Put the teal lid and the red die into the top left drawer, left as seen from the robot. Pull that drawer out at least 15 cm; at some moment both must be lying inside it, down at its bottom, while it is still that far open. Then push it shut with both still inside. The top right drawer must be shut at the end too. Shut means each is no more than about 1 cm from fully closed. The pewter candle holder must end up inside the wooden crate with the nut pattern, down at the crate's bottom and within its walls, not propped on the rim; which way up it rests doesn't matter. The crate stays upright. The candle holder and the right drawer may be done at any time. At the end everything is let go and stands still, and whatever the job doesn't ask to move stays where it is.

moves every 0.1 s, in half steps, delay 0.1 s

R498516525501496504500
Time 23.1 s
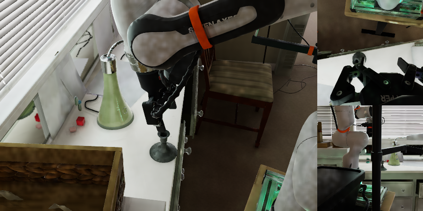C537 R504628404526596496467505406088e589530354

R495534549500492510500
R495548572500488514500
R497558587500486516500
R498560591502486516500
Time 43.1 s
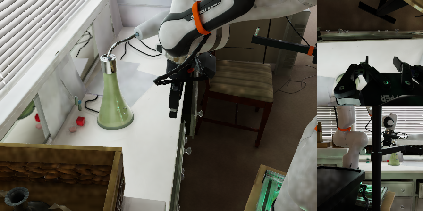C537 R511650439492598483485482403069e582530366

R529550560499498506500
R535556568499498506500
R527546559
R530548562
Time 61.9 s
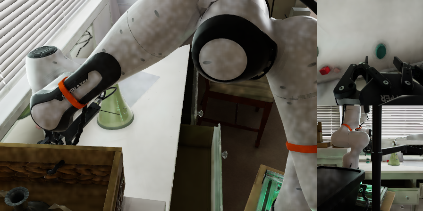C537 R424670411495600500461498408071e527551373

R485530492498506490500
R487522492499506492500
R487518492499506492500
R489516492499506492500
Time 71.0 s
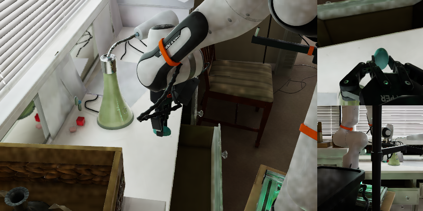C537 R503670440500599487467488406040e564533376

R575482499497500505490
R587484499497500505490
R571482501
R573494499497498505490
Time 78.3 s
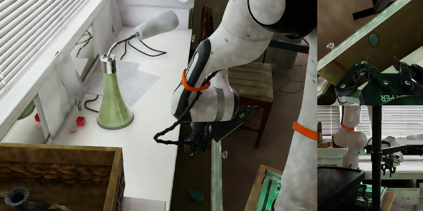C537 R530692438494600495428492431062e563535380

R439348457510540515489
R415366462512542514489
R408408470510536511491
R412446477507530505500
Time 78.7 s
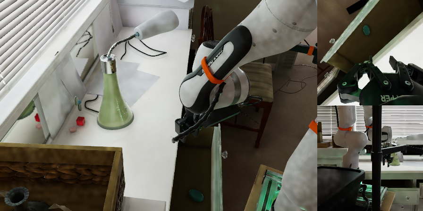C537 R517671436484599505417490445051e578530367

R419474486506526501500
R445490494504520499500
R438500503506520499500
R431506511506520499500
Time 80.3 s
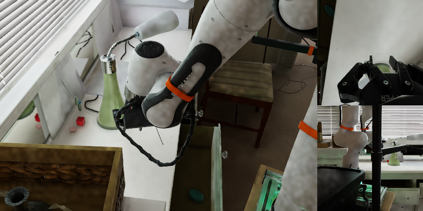C537 R472667438481595523405487473050e559534375

R409510514508520501500
R431510513506516497500
R432512520508518497500
R429512527510520497500
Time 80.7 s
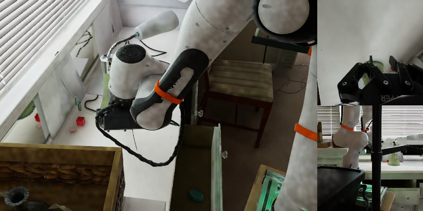C537 R460667439479594526403485479050e552537378

R420512532512524496500
R437512526509518495500
R436516534510520497500
R434518544512520496500
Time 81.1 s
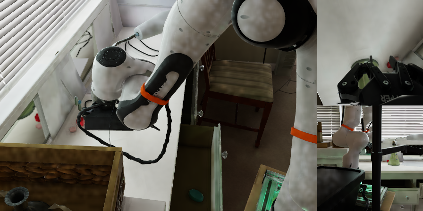C537 R449668441480593530402483487050e545541380

R427520554514524498500
R442518545512520496500
R441522551514520496500
R440524560514520496500
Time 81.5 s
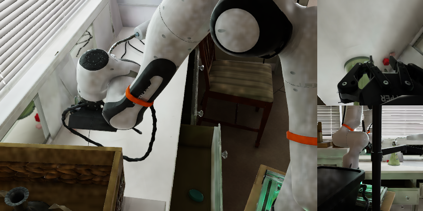C537 R439669447481592535402482495050e537546382

R440524568516522498500
R451520560514518496500
R458520557514518496500
R465518552512516496500
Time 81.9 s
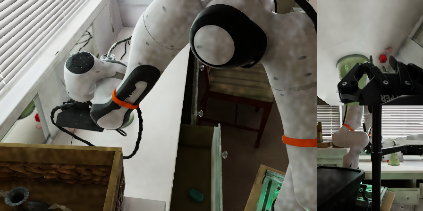C537 R432672454483590539402481501050e530552384

R471516549512516496500
R476514544512514496500
R479512538510512497500
R484508531509510495500
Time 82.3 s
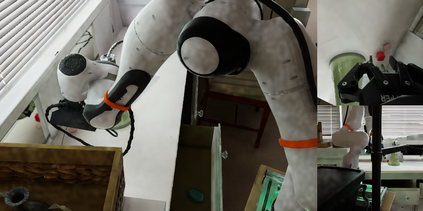C537 R427674460484589542402480505050e526557386

R488506528509510495500
R490506526509510495500
R491506524507510495500
R491506524507510495500
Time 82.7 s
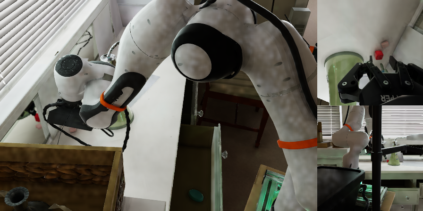C537 R425675462484589543402480507050e524560387

R495504519507510495500
R498502514507508495500
R502502510505508495500
R503500508505506495500
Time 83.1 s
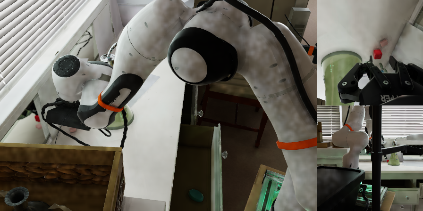C537 R424676464485588544402479508050e523561387

R505500505505506495500
R505500505505506495500
R507500505505506495500
R507500505505506495500
R507500505505506495500
R507500505505506495500
R507500505505506495500
R505500503505506495500
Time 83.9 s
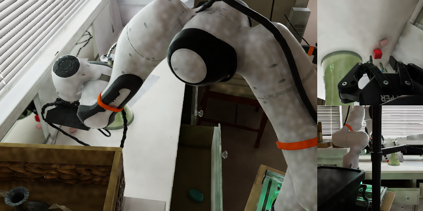C537 R424676464486588545402480509050e522561387

R501500504503504495500
hold
R501500506
R501500506
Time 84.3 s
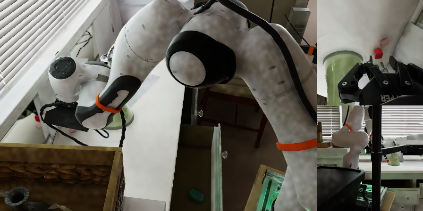C537 R424676464488588546402481510050e522562386

R503500504
hold
hold
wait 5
R498516510
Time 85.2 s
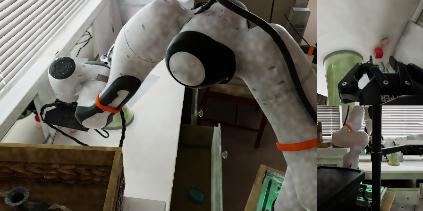C537 R425676465488588546402482510050e521562387

R496528517
R495538521
R493536521
R491532520
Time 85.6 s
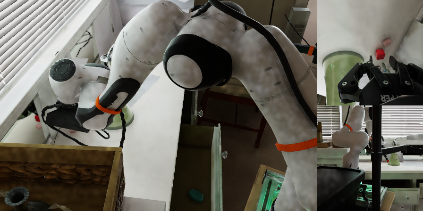C537 R425680467490588547402483511050e520564387

R489526518
R488522514
R488520514501498506500
R488518512501498506500
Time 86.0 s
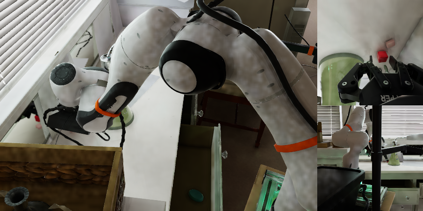C537 R425683469491588547402484512050e518567389

R488516512501496506500
R487516510499496506500
R487512508499496506500
R489508506499496506500
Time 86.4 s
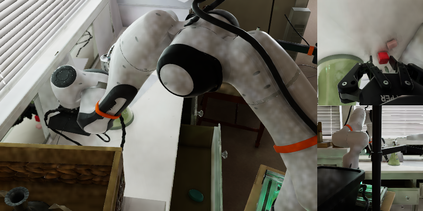C537 R425685470491588547402484512050e518569389

R488504504499496506500
R490502502499496506500
R490502502499496506460
R490502502499496506460
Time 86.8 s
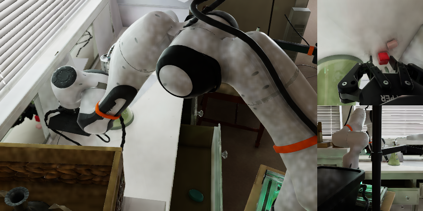C537 R425686470491588547402484511047e517569390

R490502502499496506460
R492502501499496504464
R492502501499496504473
R494502501499498504473
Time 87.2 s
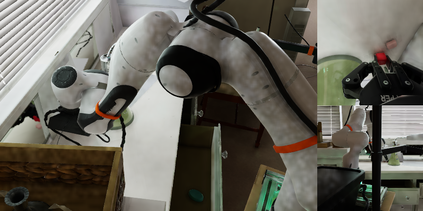C537 R425686470490588547402483511028e517570390

R494502501499498504473
R494502501
R494502501
R494502499
R494502499
R496502499
hold
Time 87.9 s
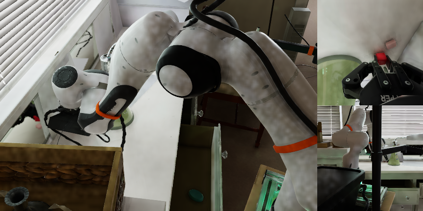C537 R424686470489588547402482511028e517570390

hold
hold
hold
hold
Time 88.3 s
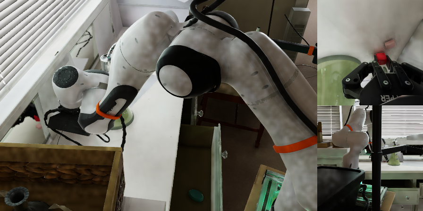C537 R424686470488587547402481510028e518569390

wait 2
R512462474
R521420450
R542408433495494497490
R565404421493488495490
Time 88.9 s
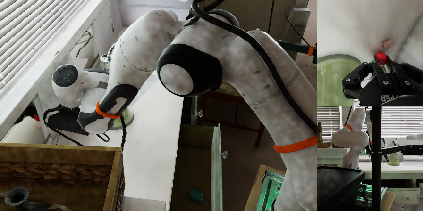C537 R423681468486587547403480509028e520566389

R589416418491482491490
R581440435491484491490
R589458436489480492490
R596472437487476492490
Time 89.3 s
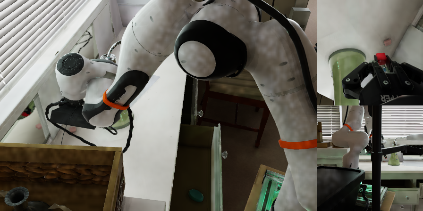C537 R430672460485589543402482503028e527555385

R605480433484472490490
R592480441487478492490
R595478445487476494490
R599476444487474494490
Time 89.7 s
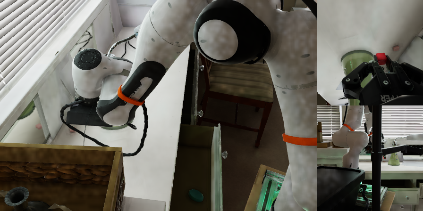C537 R441671455484592536401486493028e536548385

R609478443485472492490
R594478451487476494490
R599478457487476494490
R601478460487474494490
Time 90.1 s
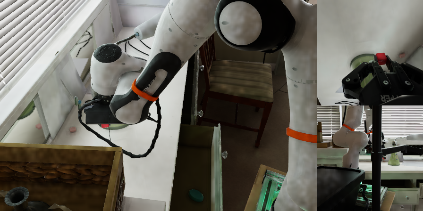C537 R453671450483594528402488482028e544543384

R611480461487470492490
R596480467491476493490
R599480473491476493490
R601482474489474494490
